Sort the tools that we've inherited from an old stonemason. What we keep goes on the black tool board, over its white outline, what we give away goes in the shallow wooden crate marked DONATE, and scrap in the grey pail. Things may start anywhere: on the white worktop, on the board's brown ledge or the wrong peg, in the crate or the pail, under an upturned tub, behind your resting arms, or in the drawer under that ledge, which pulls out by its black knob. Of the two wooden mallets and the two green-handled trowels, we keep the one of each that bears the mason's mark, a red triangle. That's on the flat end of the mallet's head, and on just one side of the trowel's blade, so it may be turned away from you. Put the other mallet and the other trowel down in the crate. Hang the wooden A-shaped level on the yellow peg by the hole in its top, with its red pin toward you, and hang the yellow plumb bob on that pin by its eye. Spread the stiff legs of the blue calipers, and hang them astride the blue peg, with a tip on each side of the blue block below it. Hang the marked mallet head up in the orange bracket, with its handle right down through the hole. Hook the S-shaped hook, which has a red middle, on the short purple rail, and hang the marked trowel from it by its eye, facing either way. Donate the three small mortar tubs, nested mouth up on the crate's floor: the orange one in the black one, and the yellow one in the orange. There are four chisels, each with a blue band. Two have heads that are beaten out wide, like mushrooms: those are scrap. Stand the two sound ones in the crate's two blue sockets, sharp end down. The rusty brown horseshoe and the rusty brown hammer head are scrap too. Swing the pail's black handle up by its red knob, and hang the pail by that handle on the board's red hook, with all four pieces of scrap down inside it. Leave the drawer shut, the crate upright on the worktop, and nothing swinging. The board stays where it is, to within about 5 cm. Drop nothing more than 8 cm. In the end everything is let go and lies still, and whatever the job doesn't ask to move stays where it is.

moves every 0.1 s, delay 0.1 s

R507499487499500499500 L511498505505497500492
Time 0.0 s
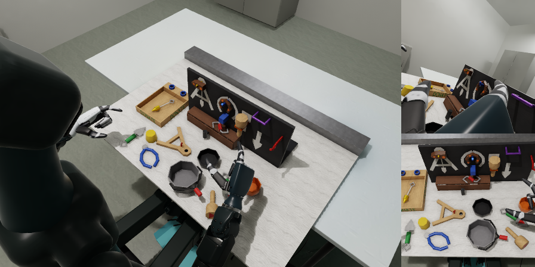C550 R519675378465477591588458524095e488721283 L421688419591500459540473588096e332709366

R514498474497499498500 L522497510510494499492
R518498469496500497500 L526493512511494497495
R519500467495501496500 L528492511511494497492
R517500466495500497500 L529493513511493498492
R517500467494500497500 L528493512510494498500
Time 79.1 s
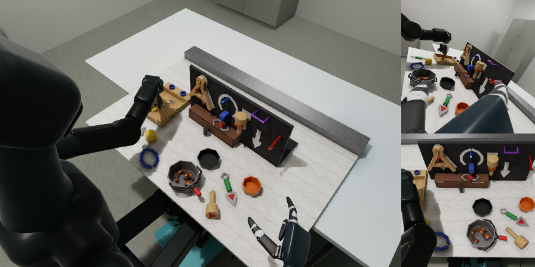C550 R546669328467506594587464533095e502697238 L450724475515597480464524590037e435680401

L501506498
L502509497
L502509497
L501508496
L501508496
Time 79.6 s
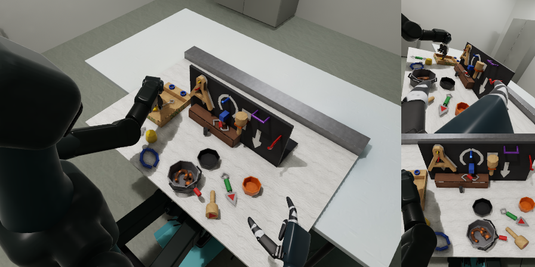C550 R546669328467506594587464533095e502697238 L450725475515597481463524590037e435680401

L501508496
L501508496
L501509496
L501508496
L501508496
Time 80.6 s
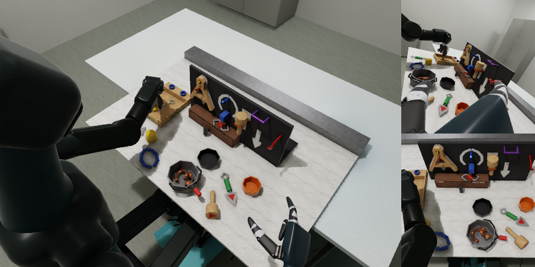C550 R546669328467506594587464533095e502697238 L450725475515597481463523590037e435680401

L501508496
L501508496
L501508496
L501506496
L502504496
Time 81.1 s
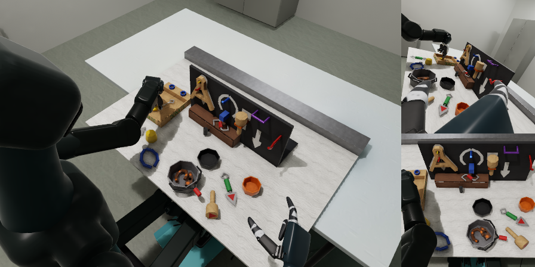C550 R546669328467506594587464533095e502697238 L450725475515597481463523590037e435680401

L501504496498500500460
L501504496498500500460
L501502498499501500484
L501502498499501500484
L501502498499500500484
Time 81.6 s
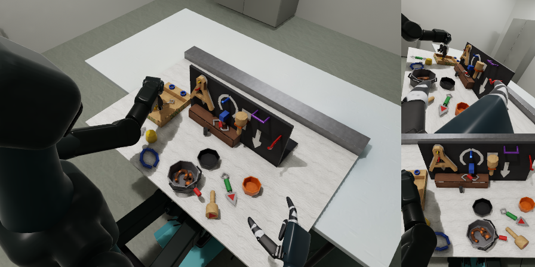C550 R546669328467506594587464533095e502697238 L450725475515597480463524590020e435680401

L501490498
L501479498
L501468500
L502462503
L503472504503501500490
L503484504
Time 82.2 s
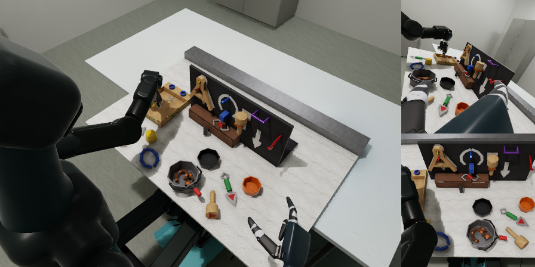C550 R546669328467506594587464533095e502697238 L450718473515596477463527589020e437678401

L501493502
L500495501
L500495501
L500495501
L501496501
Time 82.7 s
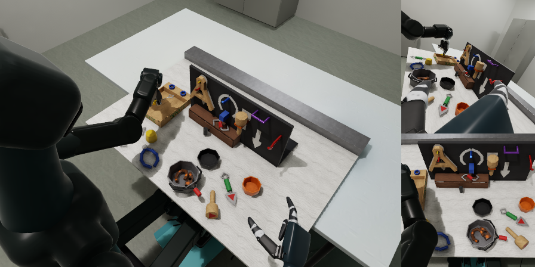C550 R546669328467506594587464533095e502697238 L450716474515596478463526589020e437677401

L501497501
L501498501
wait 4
L502501501500500498490e500501500
L508503501502500494490e500504498
L516506502503500489490e499508495
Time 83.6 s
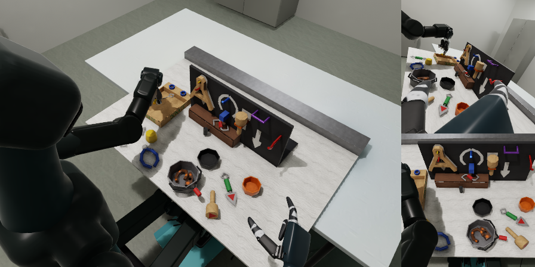C550 R546669328467506594587464533095e502697238 L451715474516596479464526590020e437677401

L523508502505500485490e499511493
L527510502505500481490e498515490
L529509501506499478490e497518488
L529506501507497476490e497520487
L527502501507496475490e496521485
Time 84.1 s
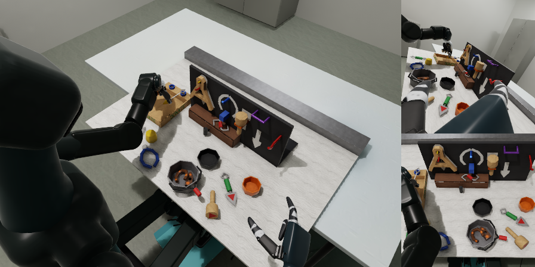C550 R546669328467506594587464533095e502697238 L466716476547587488474527593020e437681397

L524499500506495475490e496520484
L519495500506494475490e496519484
L515493499505493476490e496519484
L510493498504492478490e495518484
L505494498503492481490e496515486
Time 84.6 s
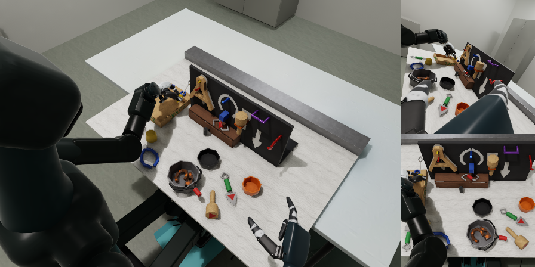C550 R546669328467506594587464533095e502697238 L478711477581558502478527594020e436689391

L501496498502493484490e496513488
L499497498500495488490e497510491
L498500499500497493490e498506495
L498501500500498497490e499503497
L498502500
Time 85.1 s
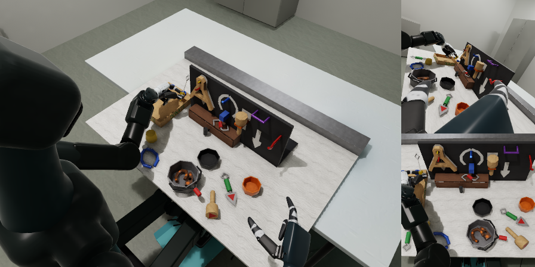C550 R546669328467506594587464533095e502697238 L480708476591540511476529593020e435694386

L498502499
L498502500
L498503500
L499502500
hold
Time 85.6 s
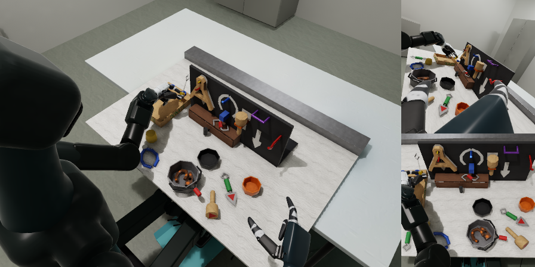C550 R546669328467506594587464533095e502697238 L480708476591539511476529593020e434694386

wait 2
L500500500501500500490e498503499
L500498499506499499490e494509494
L500497497511497497490e489518488
L501497491514497495490e484524482
L504499482514498495490e481528477
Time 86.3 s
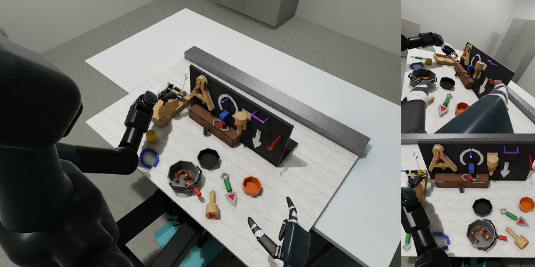C550 R546669328467506594587464533095e502697238 L480706476593533518474522594020e432698383

L504500476513498494490e479528475
L504500473511498493490e480525475
L503503474508499494490e483520478
L502504481504500497490e488513485
L501503490e494506493
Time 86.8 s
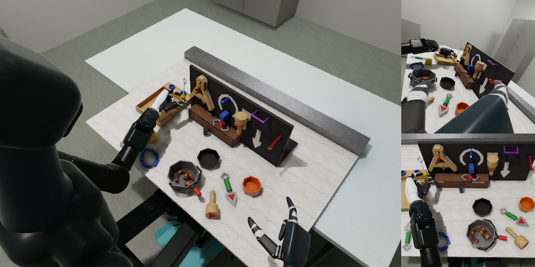C550 R546669328467506594587464533095e502697238 L482704467595518527471508595020e424708374

L501500497
L501498499
L501498499
L501498499
L501498499
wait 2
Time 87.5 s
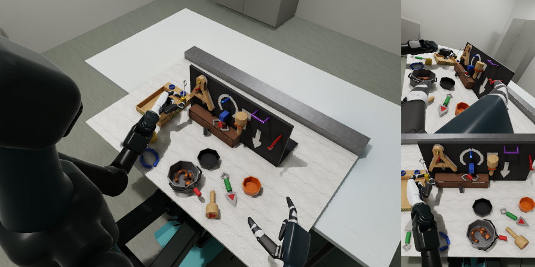C550 R546669328467506594587464533095e502697238 L482705465595517527472506596020e423710373

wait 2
L501499499501500499490e499501500
L504494498504500499490e496502501
L507490496508499499490e493504502
L512487491511499498490e489506504
L513490487512499498490e485508505
L513494482512499499490e483508505
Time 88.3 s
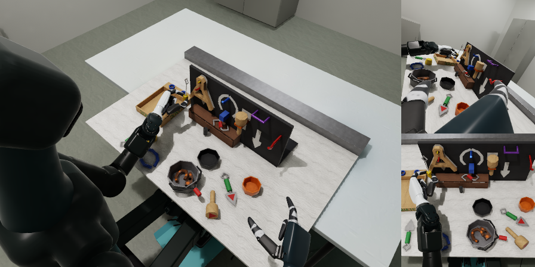C550 R546669328467506594587464533095e502697238 L485699462595509530470497595020e420711373

L511499479512499499490e482509505
L509504476510499499490e481508504
L506509476508499500490e482508504
L503511478507499501490e484507503
L501511483506499501490e487505503
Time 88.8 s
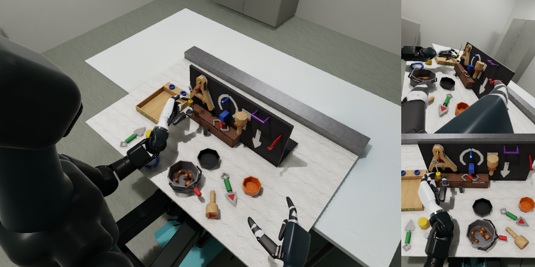C550 R546669328467506594587464533095e502697238 L490698452594499534467483593020e413715375

L499510490503500501490e491503502
L499506496e495502501
L498502500
L498500502
L498500502
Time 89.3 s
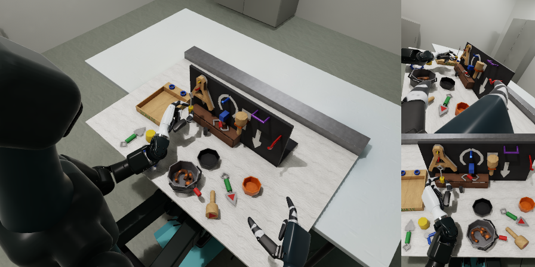C550 R546669328467506594587464533095e502697238 L490701448594499534467480592020e410716375

L499501502
hold
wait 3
L503500503
L506499506
L507499507
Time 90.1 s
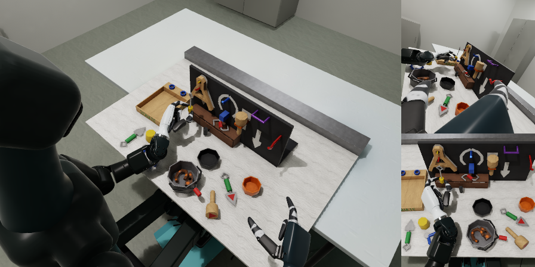C550 R546669328467506594587464533095e502697238 L490702449594499534467480592020e410716375

L505496505
L504496505e510497497
L505497506e511496496
L507499505
L509499504
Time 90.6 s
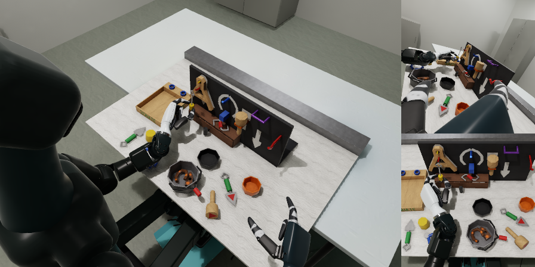C550 R546669328467506594587464533095e502697238 L492702452594499535466479592020e413714376

L506497503
L504497501
L502497500
L501498500
L501498500
L501498499
L501498499
L501499499
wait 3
L501500502
L501501504
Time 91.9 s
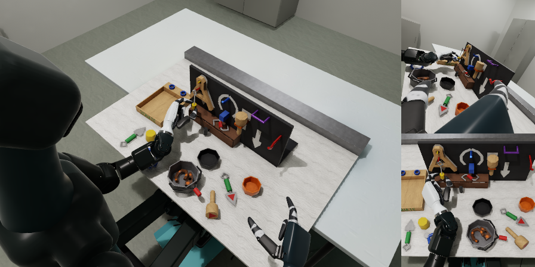C550 R546669328467506594587464533095e502697238 L494702453594499534466479592020e415713377

L500502506
L499502507
L499502508
L498502509
L498501506
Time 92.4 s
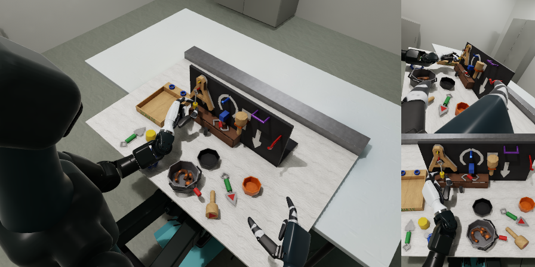C550 R546669328467506594587464533095e502697238 L495702454594499533467479592020e416712378

L498500504
L498500502
L499500502
L498501502
L498501502
L499501502
L499501501
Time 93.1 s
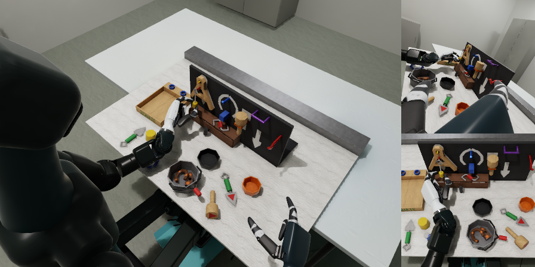C550 R546669328467506594587464533095e502697238 L494702455594499534467479592020e416712379

hold
hold
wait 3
L498501501
L497501503
L498502504
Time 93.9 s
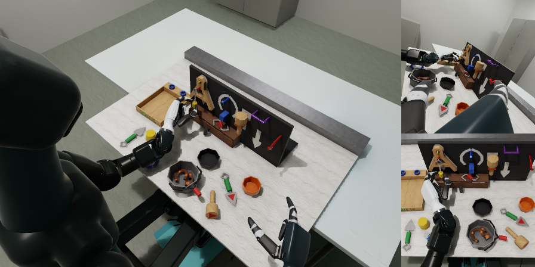C550 R546669328467506594587464533095e502697238 L494703456594499534467479592020e415712379

L500503505
L502504504
L504502505
L503500503
L502499501
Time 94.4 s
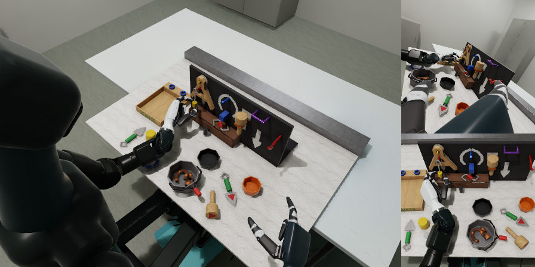C550 R546669328467506594587464533095e502697238 L494704458594499534467479592020e416711381

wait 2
L502498499
L504497497
L505496497
L504496497
L503497498
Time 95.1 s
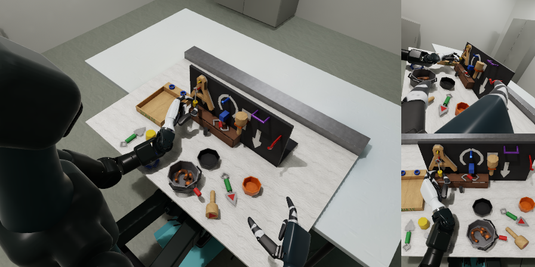C550 R546669328467506594587464533095e502697238 L495703458594499534466479592020e416711381

L503498498
L502498498
L502499498
L502499498
hold
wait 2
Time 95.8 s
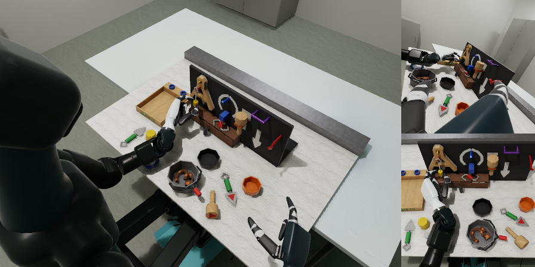C550 R546669328467506594587464533095e502697238 L495702458594499534466479592020e417711381

hold
L501500501
L502501503
L502502504
L502504504
L501503504
L502503504
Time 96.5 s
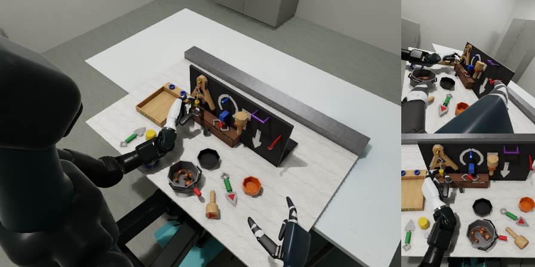C550 R546669328467506594587464533095e502697238 L497703458594499534467479592020e418710381

L501502503
L500501502
L499501502
L498501501
L498501501
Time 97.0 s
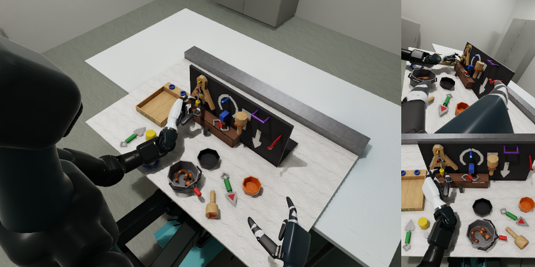C550 R546669328467506594587464533095e502697238 L497704458594499534467479592020e419709382

hold
L499501501
hold
hold
hold
